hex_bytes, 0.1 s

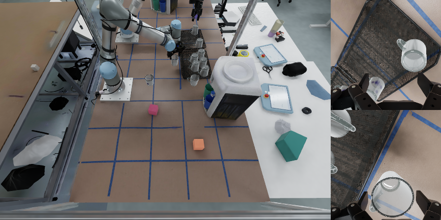R 72 923 1051, 0 100 0, -88 0 -47, 87. L 290 847 1497, -11 94 -32, 68 31 66, 87. Camera 1004, -2 88 48, 100 2 0

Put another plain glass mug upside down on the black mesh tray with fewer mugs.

7FF80181580080080000D7E87C38008717A38B9001
